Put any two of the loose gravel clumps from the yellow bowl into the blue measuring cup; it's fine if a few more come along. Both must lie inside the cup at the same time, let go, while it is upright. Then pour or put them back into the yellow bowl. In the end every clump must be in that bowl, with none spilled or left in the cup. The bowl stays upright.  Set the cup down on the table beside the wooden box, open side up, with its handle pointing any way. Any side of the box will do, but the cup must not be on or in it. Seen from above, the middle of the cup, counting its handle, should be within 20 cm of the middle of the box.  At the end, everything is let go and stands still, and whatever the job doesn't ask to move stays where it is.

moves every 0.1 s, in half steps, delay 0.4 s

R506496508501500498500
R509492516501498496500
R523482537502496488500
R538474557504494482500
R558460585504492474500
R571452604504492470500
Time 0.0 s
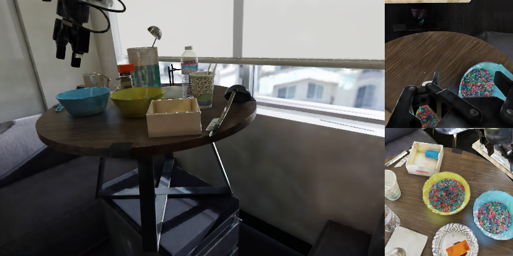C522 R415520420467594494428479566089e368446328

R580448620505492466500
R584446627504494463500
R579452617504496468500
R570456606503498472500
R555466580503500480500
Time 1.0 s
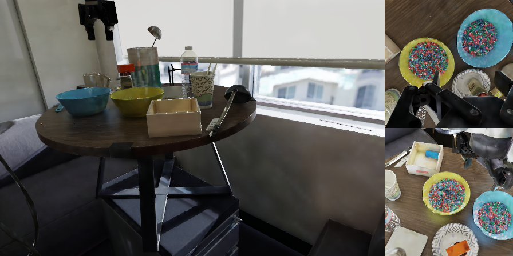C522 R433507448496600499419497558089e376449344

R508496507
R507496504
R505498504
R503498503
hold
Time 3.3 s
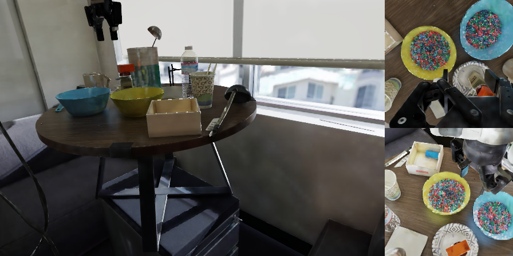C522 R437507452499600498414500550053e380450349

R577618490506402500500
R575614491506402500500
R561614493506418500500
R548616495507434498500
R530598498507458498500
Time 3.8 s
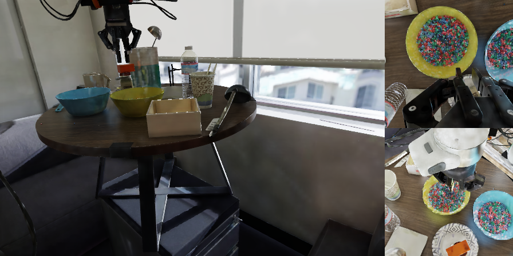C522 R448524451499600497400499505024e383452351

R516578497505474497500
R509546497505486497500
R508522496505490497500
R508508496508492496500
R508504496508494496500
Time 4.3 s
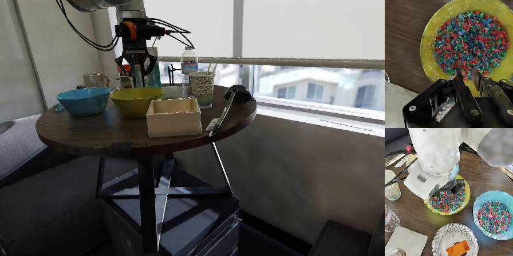C522 R457544450499600497407498464024e388455355

R508504496508494496500
R506504494505496497500
R505504491505496497500
R503500492
R500498494
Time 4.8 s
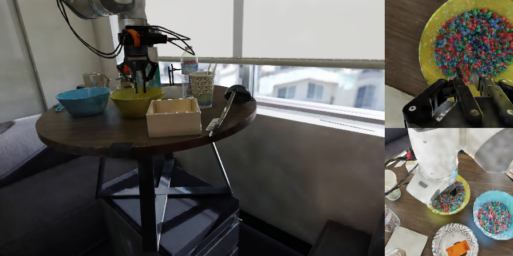C522 R457548451499600497408498461024e389455356

R497496497
R496498499
hold
hold
R499502504
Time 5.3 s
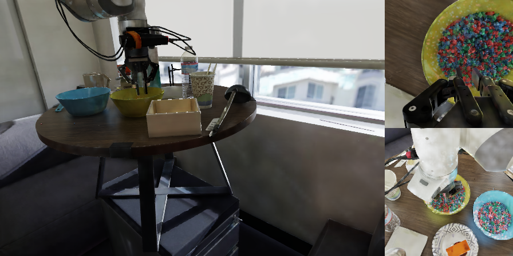C522 R458548449501600499409500459024e389455355

R501502504
R501502504
R501502504
R501502504
R501502504
R501502504
R501502504
R501502503
R501500503
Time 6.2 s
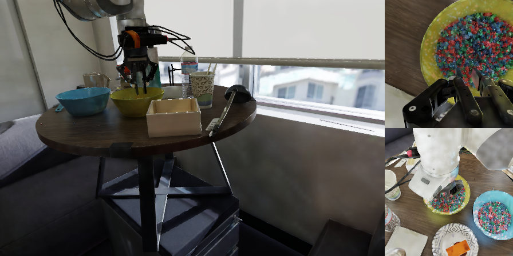C522 R458548449500600500409500459024e388454354

R503500503
R503500503
R503500503
R501498503
R501498503
R501498503
R503508505
R503520505
R503534505
R503542503
R500544500
R499542497
R496530494
R494518492
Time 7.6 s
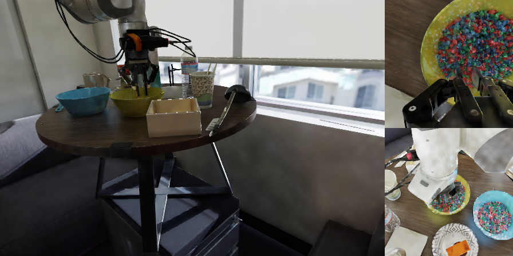C522 R459551450500600500409500459024e389455355

R494508492500500500476
R494506494501500498476
R494506494500500500480
R494504492500500500487
R492502491500500500487
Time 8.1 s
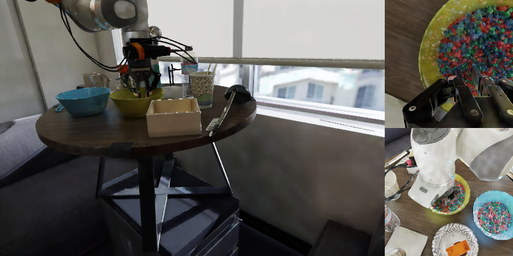C522 R459556451500600499409499459022e391456357

R492502491500500500487
R492502491
R494502492
R496502494
R497502497
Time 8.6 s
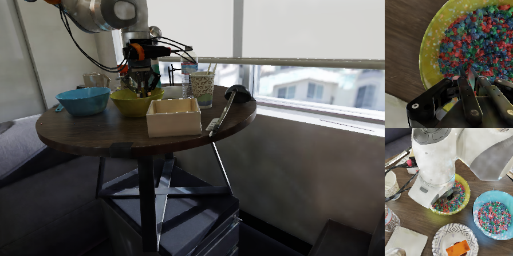C522 R459556451500600500409500459013e391456357

hold
hold
hold
hold
R497490501
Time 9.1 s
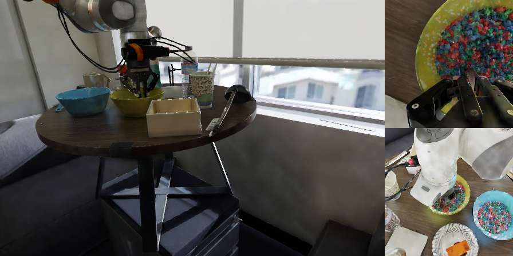C522 R458556450500600500409500459013e390455356

R497478503
R490444505
R483408507498502499490
R458382518498514499490
R435368529500526500490
R403394543500544500490
R382428551497556501490
R368458555497564501490
R365478556497570501490
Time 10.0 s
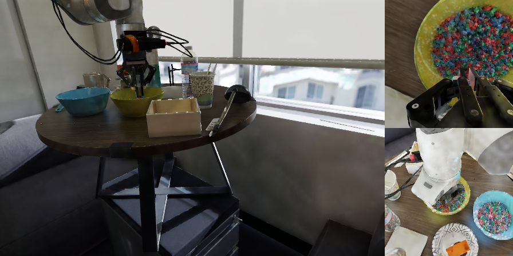C522 R455548451500600500408500461013e387454355

R366484552496572501490
R368484547496572499490
R370482547496572499490
R373480546497572497490
R375480547497574497490
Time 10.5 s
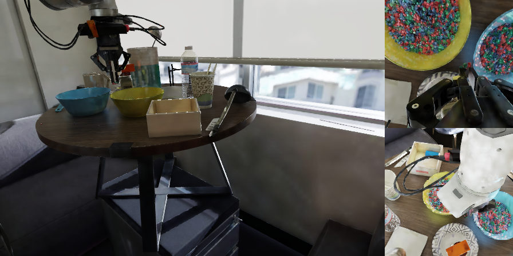C522 R429539462499600501400499497013e380452353

R376482549497574497490
R377484552497572495490
R382484557497572495490
R401504555497560495490
R422524556497548495490
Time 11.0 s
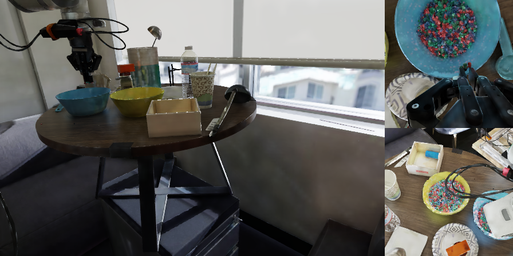C522 R404539471498600500406498535013e376452355

R457534547497532495490
R484534541500522494490
R503518535500514494490
R511502529502510494490
R513488525502506494490
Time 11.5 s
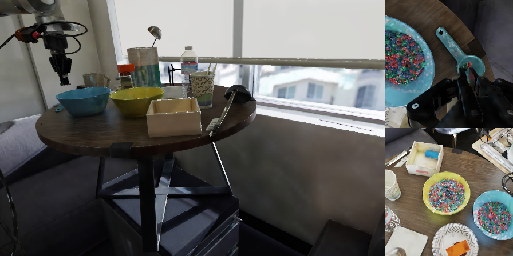C522 R379543477497600499426499567013e372453359

R513482523502506494490
R511480523502506494490
R511482523502506494490
R508484520
R506492513
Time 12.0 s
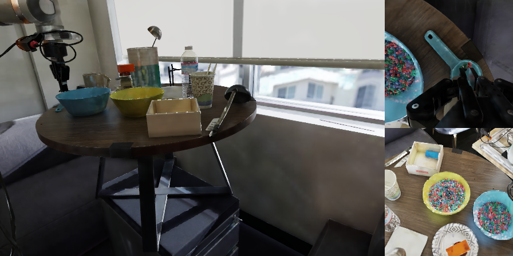C522 R378548478497600498428499569013e372454362

R503498505
hold
R502502494
R500500494
R502498494
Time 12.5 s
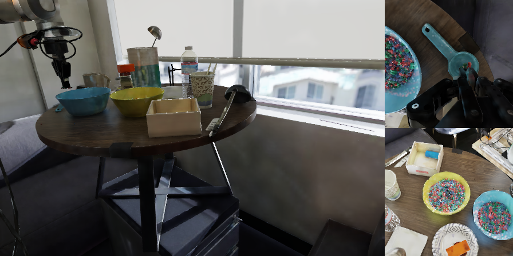C522 R380545482500600501430499571013e373455363

R499498496
R499498496
hold
hold
hold
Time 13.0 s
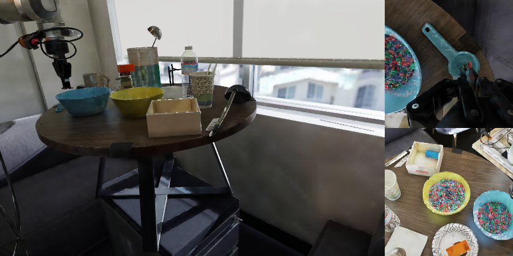C522 R380545482500600499430500571013e373455364

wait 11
R501512498
R500522500
R501536503
R502548507
R502550513
R502548518
R502536520504498499514
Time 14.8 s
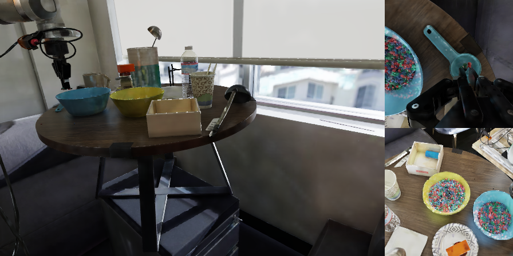C522 R380547480500600498430501571013e373455364

R504524520504498499510
R503514522506500500510
R503510522506500500500
R503508522506500500500
R504510520
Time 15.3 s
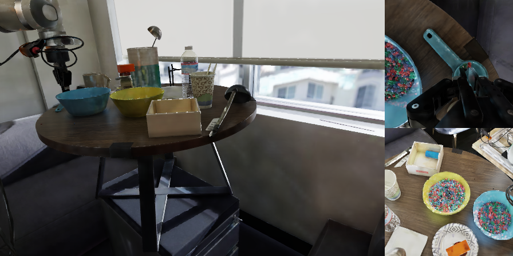C522 R380553479499600497430502571018e373455364

R502510518
R503508511
R502506507
R503500505
R501484503
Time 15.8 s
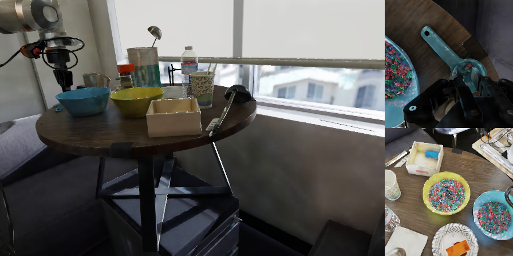C522 R380553480499600499430500571023e373456365

R501470503
R489456515508498490500
R474446527514498484500
R465454528517498480500
R460464525516500482500
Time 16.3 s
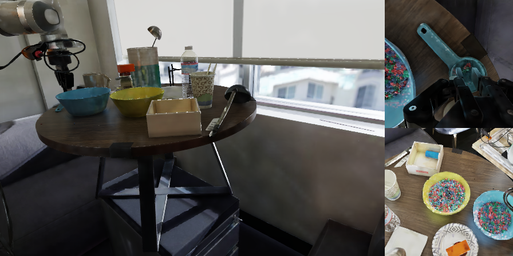C522 R380554482499600500430500571023e373456365

R470478513510502489500
R485488501506504494500
R496494494503504497500
R499494491
R497496489
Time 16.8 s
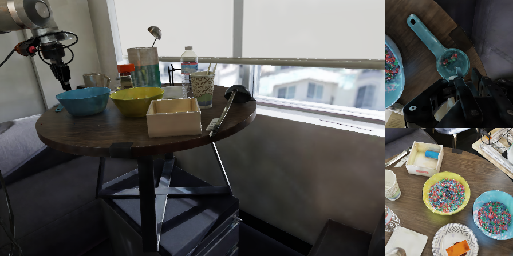C522 R377548487508599508428500569023e371455364

R497494489
R497494489
R497494491
R498496493
R497498497
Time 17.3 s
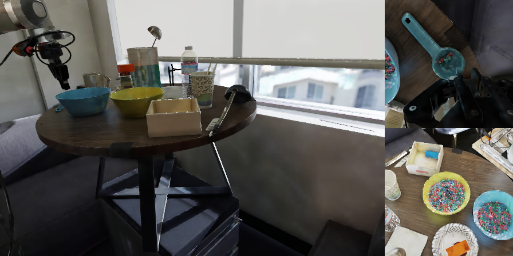C522 R376548488510599510428500569023e371455364

hold
hold
hold
hold
hold
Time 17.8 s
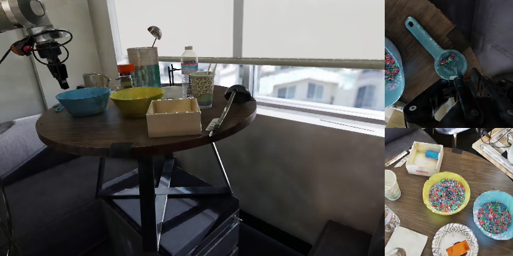C522 R375547487510599510429500570023e370454362

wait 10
R499506497501500496500
R497508491503500492500
R496514482512500483500
R493518470519500475500
R497514472530500466500
R501504471539500460500
R504492476544500458500
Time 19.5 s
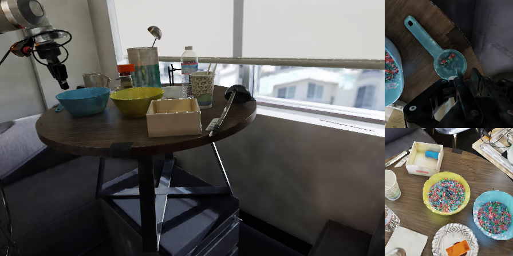C522 R375548487513599511429501570023e370454362

R505488479546500458500
R508494484542500463500
R508504488537502470500
R512516489527502482500
R515522492518502489500
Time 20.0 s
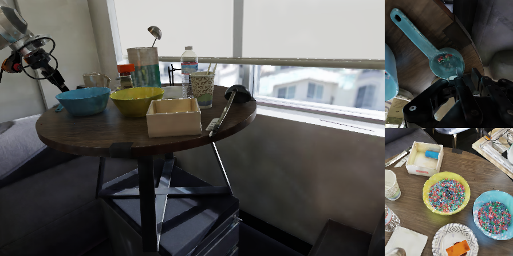C522 R375551488535588532428504570023e367452358

R515524494510502495500
R514526496505502497500
R509518499
R507510498504502499500
R505502497504502501477
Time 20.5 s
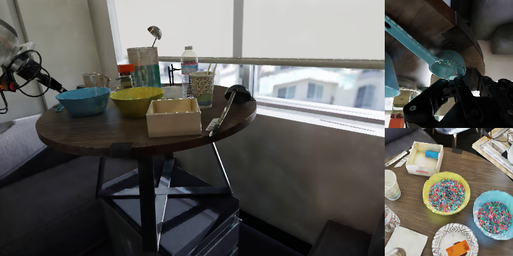C522 R375553488549573548428502570023e366451356

R507498498502502501477
R508496496500502500481
R508496496500502500492
R506496496500500500493
R505496497500500500493
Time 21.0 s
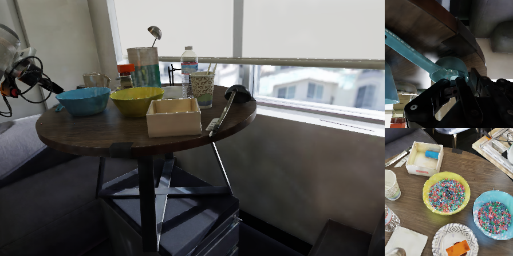C522 R376556488550571550429500570009e366452357

R503496497
R501498496
R499498496
R499498496
R499498496
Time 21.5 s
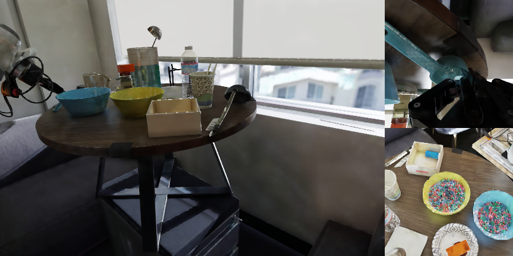C522 R376556489550571550429500570008e366452357

R499498496
hold
hold
hold
hold
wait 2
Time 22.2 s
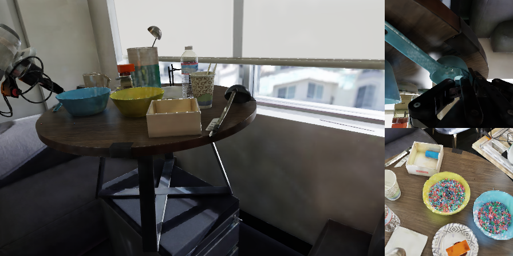C522 R376556488550571550429500570008e366452357

R499488502
R499474502
R499442502
R500412500
R509388497497506501493
R519374494496512501493
R555396481491532503493
R582422469487550508493
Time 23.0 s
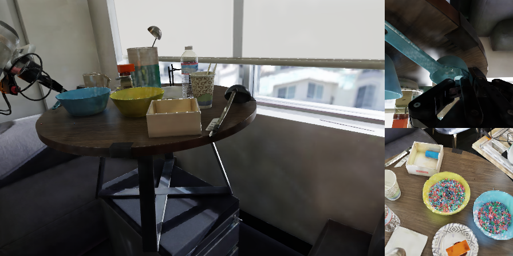C522 R376551488549571550429499570008e366451353

R607458458484566516493
R625482455482576521493
R635494455483582526493
R637500457487584527493
R634504459490586528493
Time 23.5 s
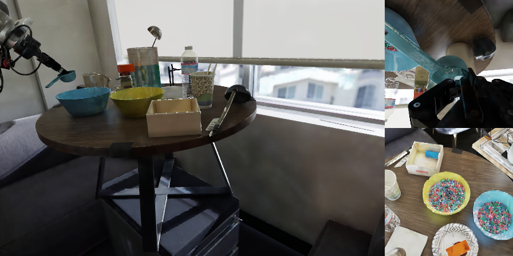C522 R386532483555575538445498584007e366448346

R630506459494588530493
R627508456497590533493
R622506457499590534493
R613508458503586541493
R606508462507584547493
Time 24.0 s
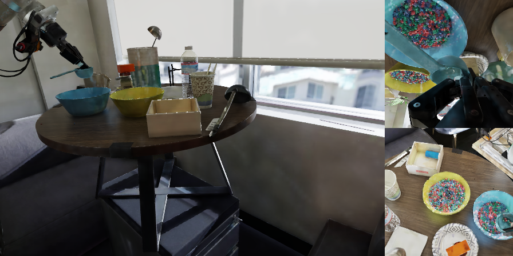C522 R410529471553584508488498599007e369449348

R591512467518578553493
R581512472525574557493
R570512473536570556493
R565512475545568553493
R564510479555566544493
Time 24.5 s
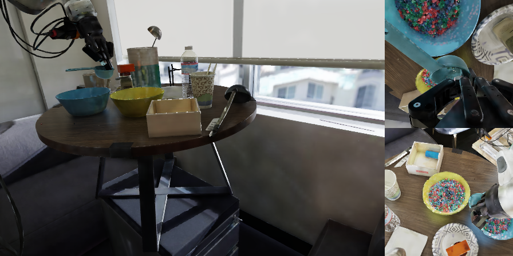C522 R436529459526596489545498589007e377451353

R560510474561564537493
R553508463567564527493
R547506455572564518493
R537506451575556508493
R527506450577550503493
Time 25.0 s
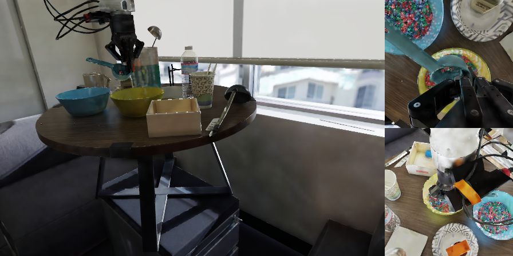C522 R452531453495599515579495561007e381451348

R510506459579536497493
R496506469571524496493
R488506479554514495493
R486504491553506494493
R487498500542502493493
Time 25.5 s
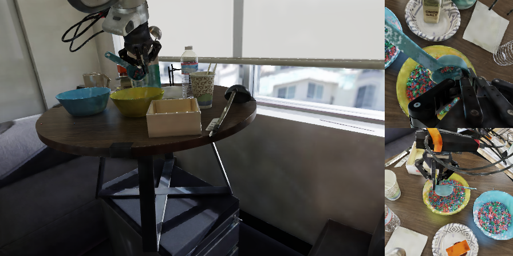C522 R465530448503578562595479522007e377447335

R492494506554500491493
R493492508566498491493
R490490511580496489493
R498488506582496488493
R507490504581500485493
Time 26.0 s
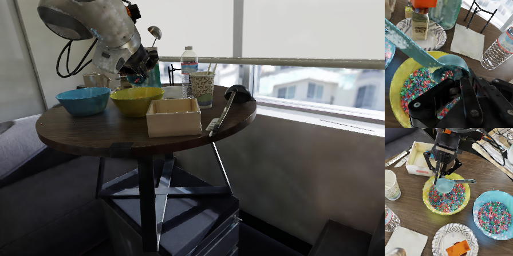C522 R464532444510555583596472507007e375447328

R512492508565500488493
R514496509550502489493
R515498511530500491493
R515494513517500493493
R513490511510500495493
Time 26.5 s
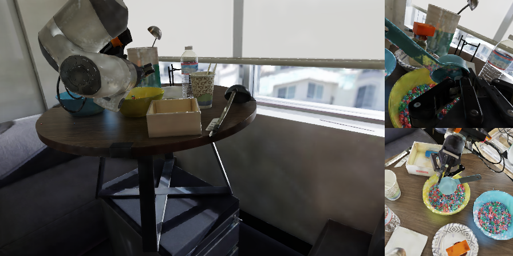C522 R461531444511511599594468493007e379447329

R514484509508500496493
R514484509508500496493
R514484509508500496493
R514490509
R510496508
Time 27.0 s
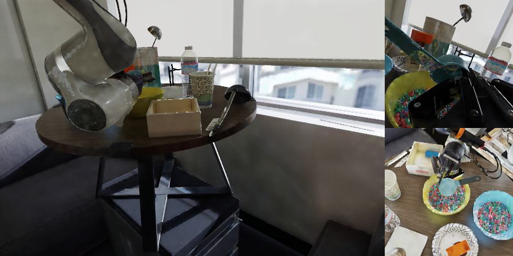C522 R461533444511496599594467488007e383449336

R506502508
R502504507
R500504506
hold
hold
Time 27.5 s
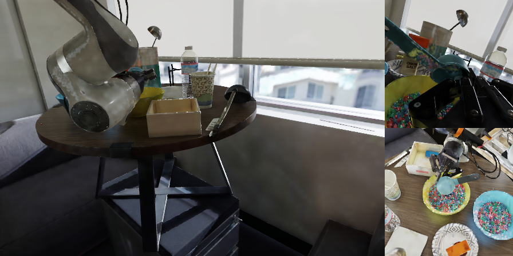C522 R463530444511492599593466487007e384449336

hold
hold
hold
hold
hold
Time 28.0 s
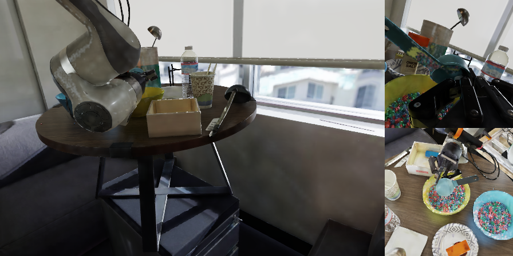C522 R463531446511493599593465487007e384449337

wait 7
R497496495492498504493
R498496493485496506493
R497496484465494509493
R499494478447490514493
R500484468422488518493
R501478460413488519493
R507474466429496512493
R511478466432498509493
R512494470445500507493
R511504466436498508493
